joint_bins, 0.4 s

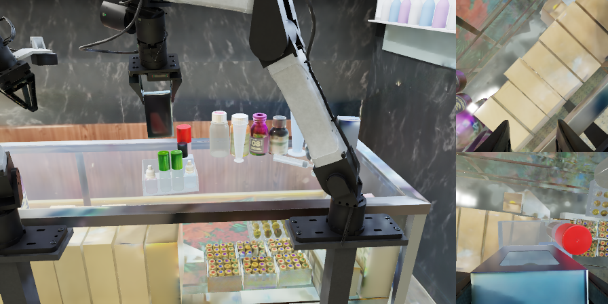R joints 62 120 127 -85 18 53, 248 54 207, 36 3 -93, 13 -99 2, 61. L joints 18 71 71 -80 19 63, 225 326 202, 26 -26 -93, -72 -69 0, 33. Camera -561 -50 409, 92 -6 -39, -7 -100 0

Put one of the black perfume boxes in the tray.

128 128 128 128 128 129 152 128 128 128 128 128 128 83
